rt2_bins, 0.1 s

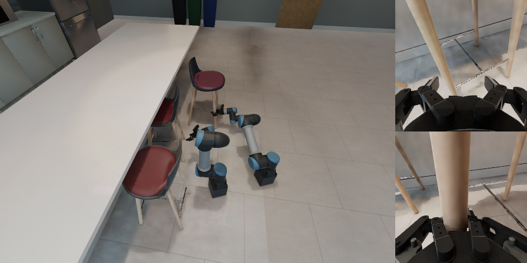R 886 34 229, 45 83 -34, 86 -50 -9, 15. L 464 425 328, 39 69 -60, 78 -60 -18, 85. Camera -834 661 1746, 68 -17 -71, -25 -97 0

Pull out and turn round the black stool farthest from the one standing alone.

0 129 128 128 128 128 128 212 128 128 128 128 128 128 0
